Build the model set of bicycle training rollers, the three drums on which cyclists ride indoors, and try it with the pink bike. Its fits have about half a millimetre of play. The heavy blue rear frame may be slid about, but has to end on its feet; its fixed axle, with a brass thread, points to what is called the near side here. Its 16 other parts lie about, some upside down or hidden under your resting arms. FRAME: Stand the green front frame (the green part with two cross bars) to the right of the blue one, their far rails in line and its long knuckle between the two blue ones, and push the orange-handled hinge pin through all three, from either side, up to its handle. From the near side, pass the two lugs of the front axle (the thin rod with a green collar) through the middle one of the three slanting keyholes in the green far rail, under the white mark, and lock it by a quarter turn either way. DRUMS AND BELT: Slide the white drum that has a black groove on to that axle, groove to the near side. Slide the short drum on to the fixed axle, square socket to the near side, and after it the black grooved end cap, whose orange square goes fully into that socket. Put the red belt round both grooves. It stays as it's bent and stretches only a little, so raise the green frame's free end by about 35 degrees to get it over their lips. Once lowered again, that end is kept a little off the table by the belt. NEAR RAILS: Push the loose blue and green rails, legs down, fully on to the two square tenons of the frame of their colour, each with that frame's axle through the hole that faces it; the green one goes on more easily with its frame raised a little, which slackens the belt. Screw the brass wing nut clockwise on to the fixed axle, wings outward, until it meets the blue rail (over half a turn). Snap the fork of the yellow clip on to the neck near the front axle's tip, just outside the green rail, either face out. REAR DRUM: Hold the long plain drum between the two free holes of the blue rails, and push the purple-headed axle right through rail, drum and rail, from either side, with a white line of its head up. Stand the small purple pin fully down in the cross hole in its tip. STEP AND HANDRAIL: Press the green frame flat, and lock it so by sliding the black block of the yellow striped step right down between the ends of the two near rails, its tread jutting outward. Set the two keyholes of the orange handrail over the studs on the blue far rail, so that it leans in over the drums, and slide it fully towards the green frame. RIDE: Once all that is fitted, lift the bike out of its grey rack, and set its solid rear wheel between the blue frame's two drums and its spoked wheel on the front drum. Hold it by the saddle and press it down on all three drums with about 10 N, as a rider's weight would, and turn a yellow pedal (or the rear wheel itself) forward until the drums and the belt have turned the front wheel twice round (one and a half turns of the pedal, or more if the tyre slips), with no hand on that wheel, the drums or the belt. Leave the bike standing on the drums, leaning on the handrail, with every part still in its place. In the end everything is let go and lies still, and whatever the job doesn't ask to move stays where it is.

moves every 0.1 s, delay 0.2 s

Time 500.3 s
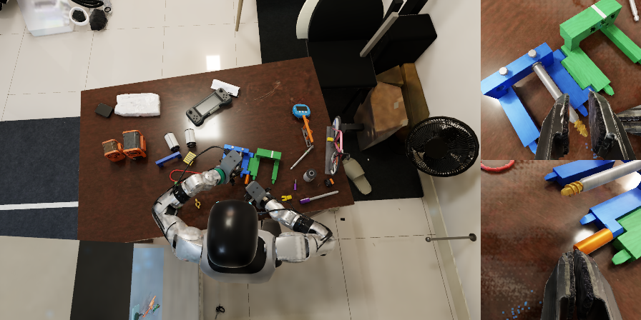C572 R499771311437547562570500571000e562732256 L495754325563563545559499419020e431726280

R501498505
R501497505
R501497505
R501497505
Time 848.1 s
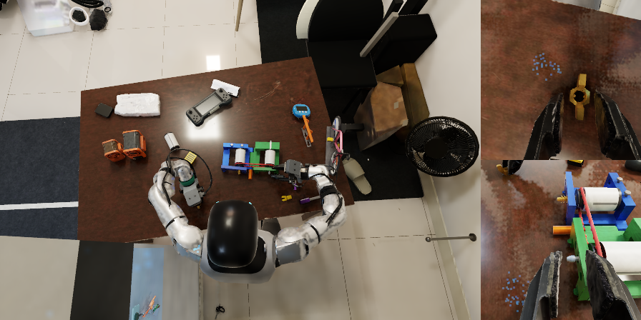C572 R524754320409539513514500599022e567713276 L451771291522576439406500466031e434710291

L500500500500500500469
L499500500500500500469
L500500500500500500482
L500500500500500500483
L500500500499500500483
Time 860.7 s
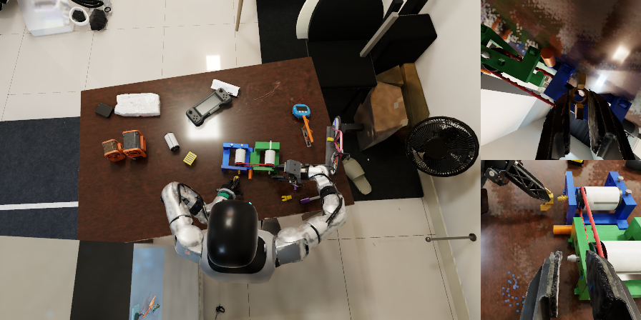C572 R524754319409539513514501599022e567713276 L490766316533558574411545504018e441719292

L507492500502502496490
L507493500502502496490
L506493500501501496490
L506493500501501496490
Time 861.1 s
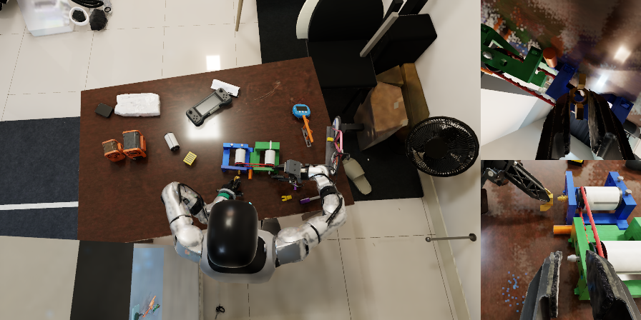C572 R524754319409539513514501599022e567713276 L491766316534558574411546505018e442719292

L506493499501501497490
L506494499501501497490
L506493499501501497490
L507493499502502496490
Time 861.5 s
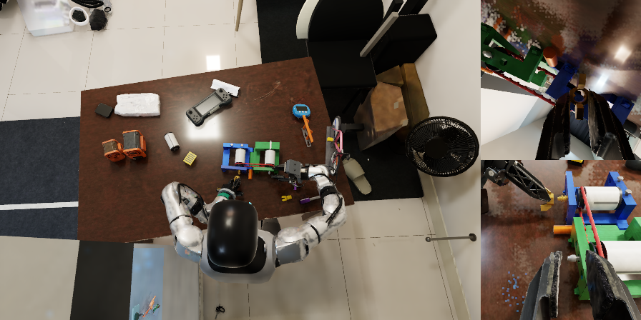C572 R524754319409539513514501599022e567713276 L491766316534558574411545505018e442719292

L507493499502502496490
L511489500501503495490
L514485500500503494490
L516483500499503493490
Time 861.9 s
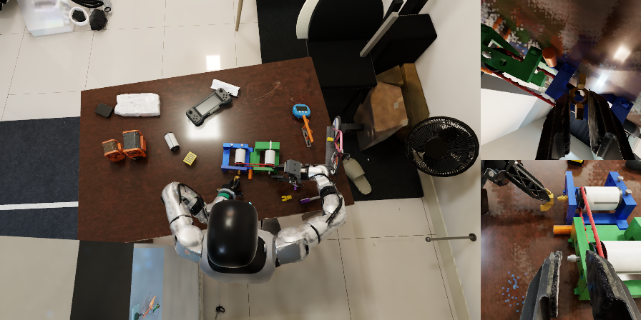C572 R524754319409539513514501599022e567713276 L491765316534558574411546505018e442719292

L515484500499503493490
L513486500500503494490
L509490500500502495490
L506493500501502496490
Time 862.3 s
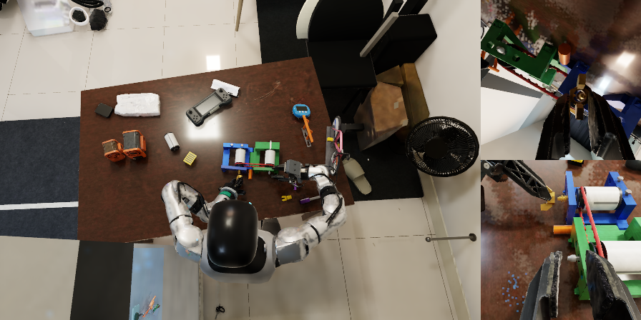C572 R524754319409539513514501599022e567713276 L494763316537558573413549506018e442717293

L504494500501502496490
L504495500501501496490
L503496500501501497490
L504496500501501497490
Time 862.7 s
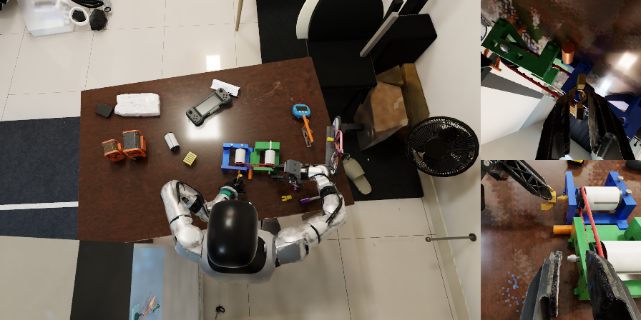C572 R524754319409539513514501599022e567713276 L494762317539557572414550506018e441717293

L503496501501501497490
L503497500501501497490
L503497500501501497490
L503497500501502497490
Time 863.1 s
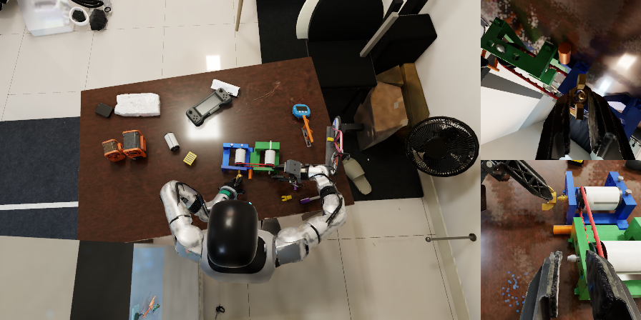C572 R524754319409539513514501599022e567713276 L493763317538558572414550506018e441717293

L503496500501502497490
L504495500501501497490
L505494499501501497490
L505494499501501497490
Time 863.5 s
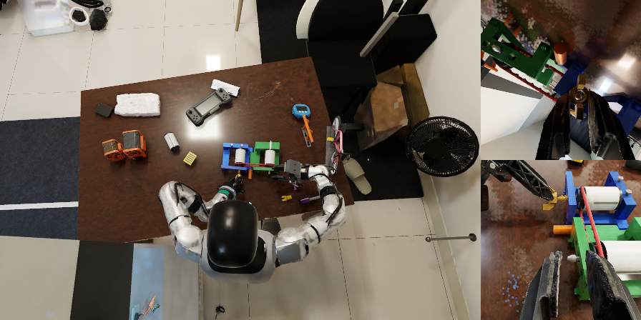C572 R524754319409539513514501599022e567713276 L492764317539558572414550506018e440717293

L505494499501501497490
L505494499501501497490
L505494499501501497490
L505494499501501497490
L506494499501501497490
L505494499502501497490
L504495500
L503496500
L503497500
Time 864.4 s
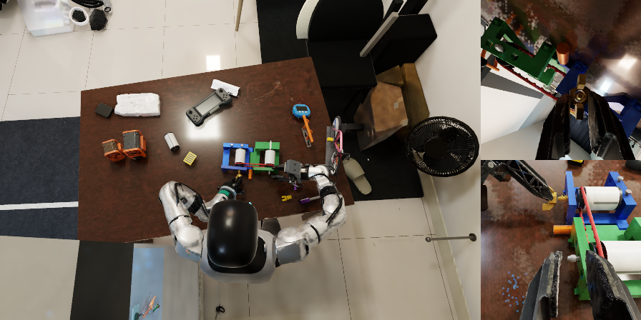C572 R524754319409539513514501599022e567713276 L493763317539557572414551507018e440717293

L503497500
L503497500
L503497500
L503497500
L502498500
L501498500
hold
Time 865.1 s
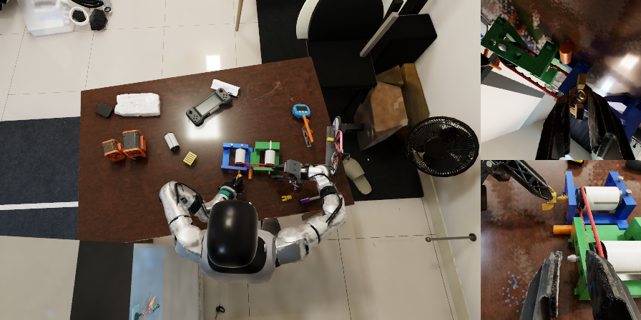C572 R524754319409539513514501599022e567713276 L493763317540556572415552507018e440717293

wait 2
L499501500
L499502501499500501490
L498502501
L496504502498499502490
L496503502498499502490
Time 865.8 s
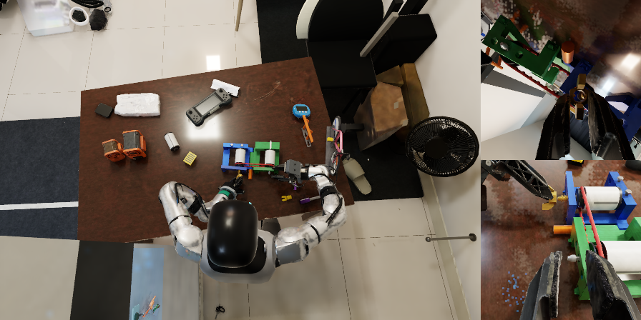C572 R524754319409539513514501599022e567713276 L493763317540556572415552508018e440717292

L497503502498499502490
L498502501
hold
hold
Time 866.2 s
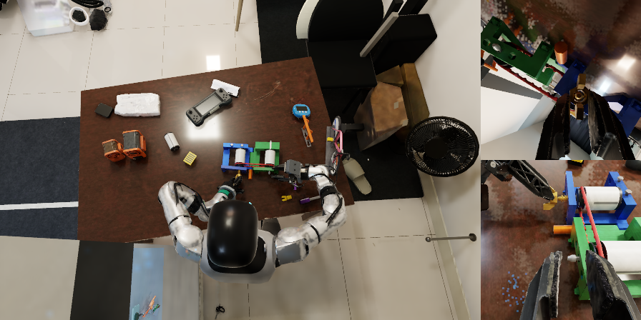C572 R524754319409539513514501599022e567713276 L492764317539558572414550506018e440717292

hold
hold
hold
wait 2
L500499502
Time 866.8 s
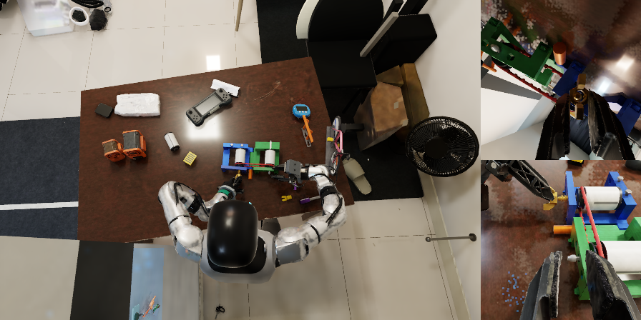C572 R524754319409539513514501599022e567713276 L492764318538558572414550505018e440717292

L500499503
L500499504
L500500504
L500500504
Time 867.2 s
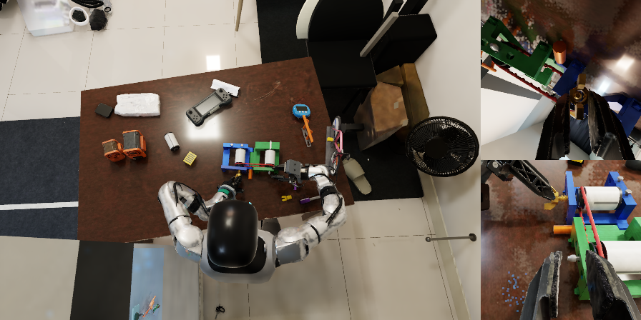C572 R524754319409539513514501599022e567713276 L492764318538559571414550506018e439716293

L499500504
L500499504
L500499504
L500500504
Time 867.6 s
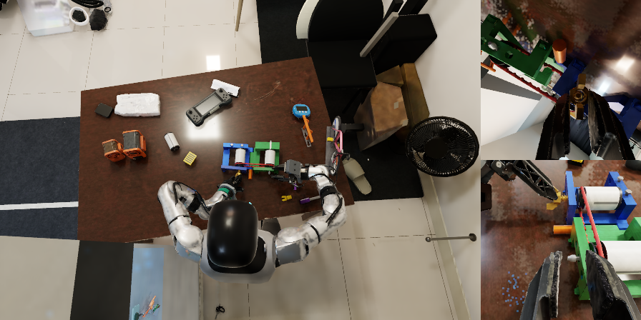C572 R524754319409539513514501599022e567713276 L492764319538559571414550505018e439716293

L500500504
L500500505
L500500505
L499500505
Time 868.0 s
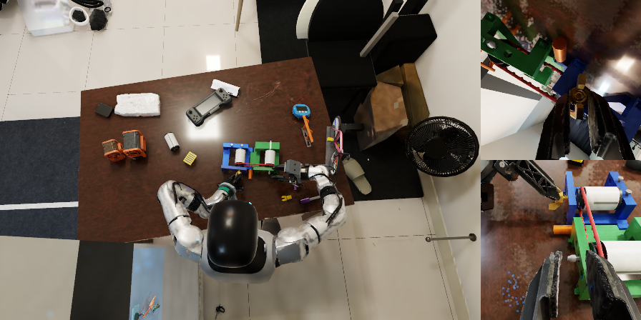C572 R524754319409539513514501599022e567713276 L493764320539559571414550506018e439716293

L499499506
L500499506
L500500506
L499500505
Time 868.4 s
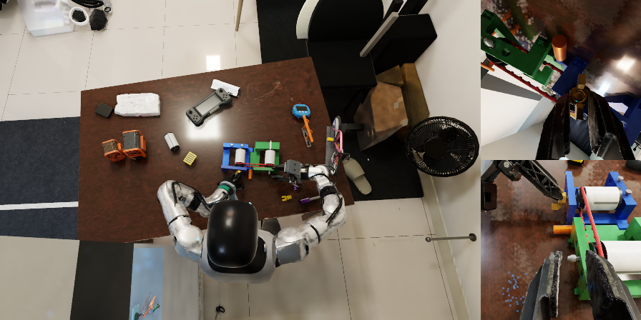C572 R524754319409539513514501599022e567713276 L493764321539559571414550506018e439715293

L499499503
L499499503
L499499503
L499499503
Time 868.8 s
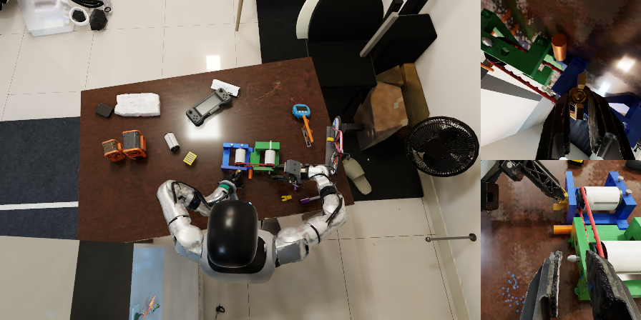C572 R524754319409539513514501599022e567713276 L493764322539559571414550506018e439715293

L499499503
L499499503
L499499503
L499499503
L499499503
L499499503
L499499503
L499499503
L499500503501500505490
L499500503501500511490
L499500503501500514490
L498500502501501515490
L499500502501501515490
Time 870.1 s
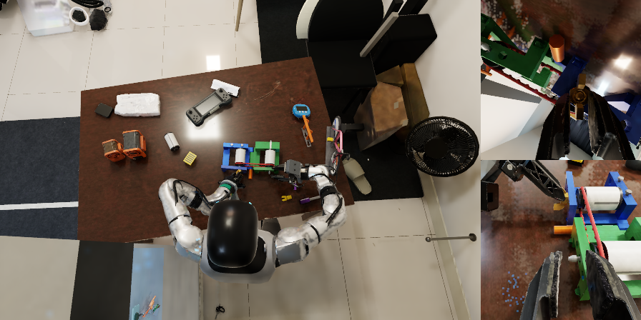C572 R524754319409539513514501599022e567713276 L493764322533563571409542506018e442713295

L498500502502500515490
L498500502502500515490
L498500503502500515490
L498500503502500515490
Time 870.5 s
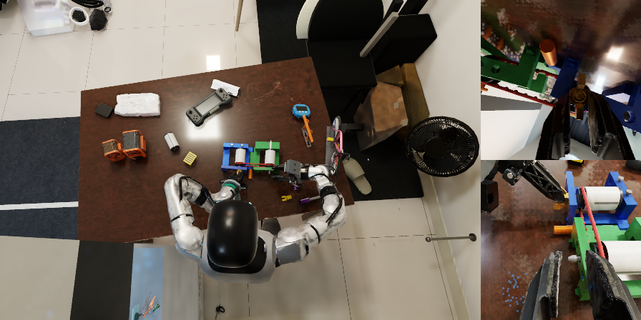C572 R524754319409539513514501599022e567713276 L493764322522567571403525507018e447711297

L498500503502499515490
L498500503502499515490
L498500503502499515490
L497500502502499515490
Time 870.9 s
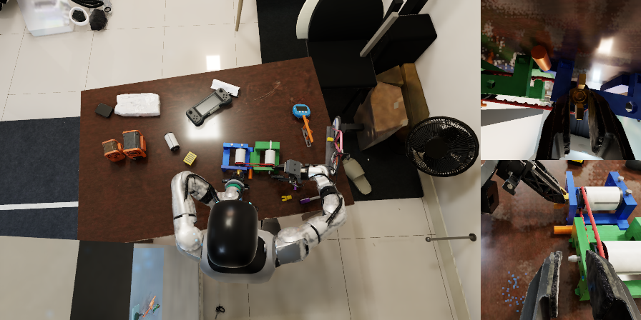C572 R524754319409539513514501599022e567713276 L493764322512568572401509508018e452709299

L497499502502499515490
L497499502501499510490
L497499503501499505490e508495501
L499499503e505496501
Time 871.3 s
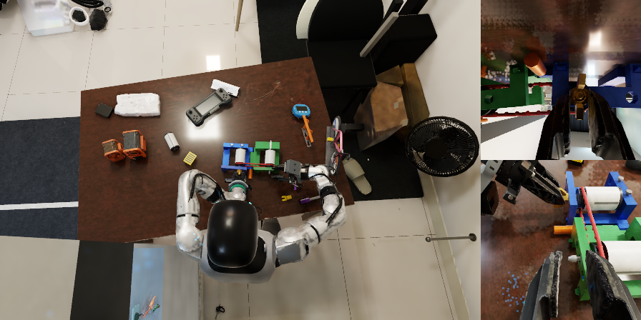C572 R524754319409539513514501599022e567713276 L493764322501568573401492508018e458707300

L498500503
L498499503
L498499503
L498499502
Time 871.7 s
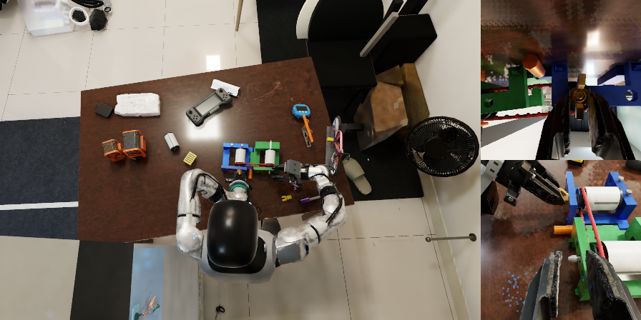C572 R524754319409539513514501599022e567713276 L493764322499568573401490508018e460706300

L498499502
L499499502
L499499502
L498499502
L498499503
L498499503
R500500500500500500478 L499499503501499501540
R500499500500500500478 L498499503501499501540
R500500500500500500491 L498499503501499501533
L498500502501499501513
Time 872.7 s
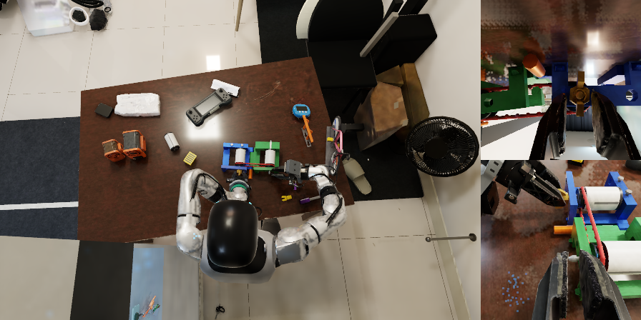C572 R524754319409539513514501599000e567713276 L493763322499568573401490508045e460706300

L498500502
L498500502
L498500502
L498500502
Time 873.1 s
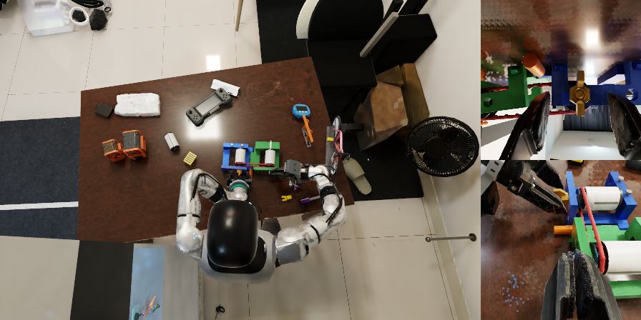C572 R524754319409539513514501599000e567713276 L493763323499568574401490508058e460706300

hold
hold
R498500499500503501500 L500495494
R496500498501505502500 L501489488
R495500496501506502500 L500484488500499496500
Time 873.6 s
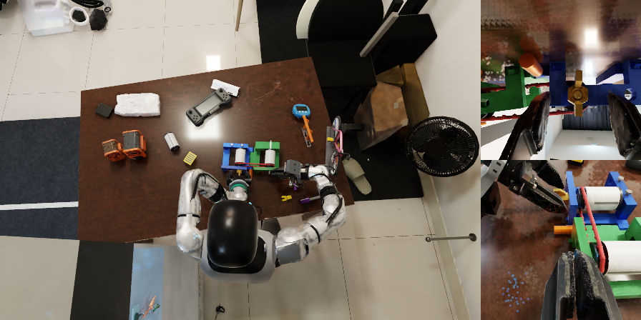C572 R524754320409539513515501599000e567713276 L492763323498567574401489507058e460706300

R494500495501506502500 L498483492499496492500
R494500495501506502500 L496485503499492487500e492487501
R494501494501505502500 L496488511499490483500e488488500
R494501495501505501500 L492492516498488482500
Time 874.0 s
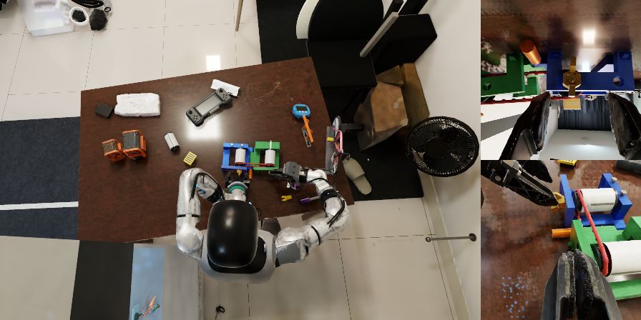C572 R523754319409536521523501597000e569712273 L491758320498567574400494503058e458704300

R494500495501506501500 L489494517497488483500
R494500495500506502500 L494493517498489482500
R494501494500506502500 L495492517498489481500
R494501494500506502500 L495492518498489481500
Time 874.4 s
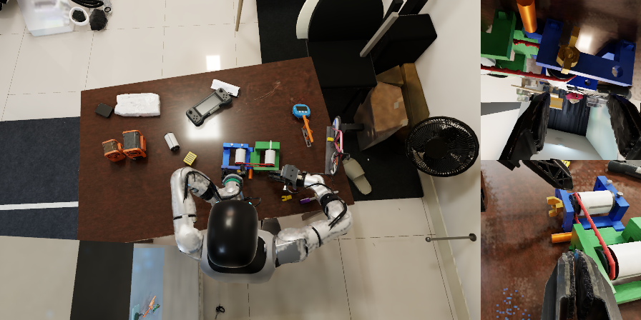C572 R521754318410534528530500595000e570712271 L487755326501569573402514488058e452701300

R495501494501506501500 L495490519498488481500
R494500494501505502500 L496490519498489482500
R494500494501505502500 L496490519499488482500
R494500494501506502500 L495489520499488481500
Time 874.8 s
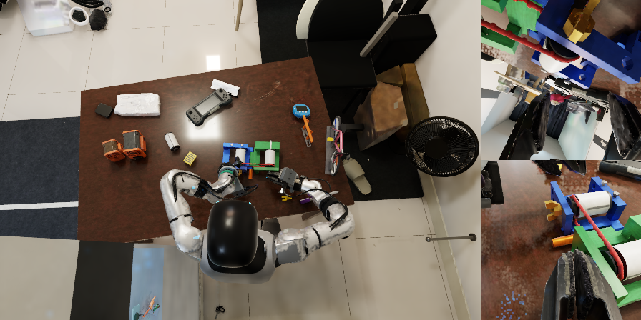C572 R519755317413532537539500592000e571711268 L484753333505570571411536472058e443703298

R494500494500506501500 L495489520499488481500
R494500494500506502500 L495488521500488481500
R494501494500506502500 L495487522500488481500
R494502493500506501500 L494487522500488481500
